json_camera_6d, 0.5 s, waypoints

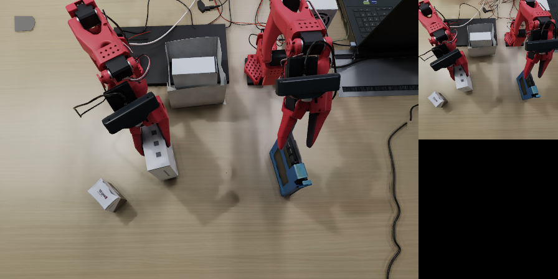R -97 10 507, 32 76 57, 93 -36 -4, 45. L 159 4 452, 7 94 34, 98 -12 15, 46. Camera 605, -1 -35 -94
{"right": {"position": [-0.097, 0.010, 0.507], "rotation": [-0.174, -0.542, 0.822, 0.931, -0.364, -0.043], "gripper": 0.045}, "left": {"position": [0.159, 0.004, 0.452], "rotation": [-0.184, -0.326, 0.927, 0.981, -0.124, 0.151], "gripper": 0.046}}

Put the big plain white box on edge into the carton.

{"right": {"position": [-0.042, -0.131, 0.409], "rotation": [-0.342, -0.172, 0.924, 0.659, -0.745, 0.105], "gripper": 0.040}, "left": {"position": [0.159, 0.004, 0.452], "rotation": [-0.185, -0.327, 0.927, 0.981, -0.124, 0.152], "gripper": 0.046}}
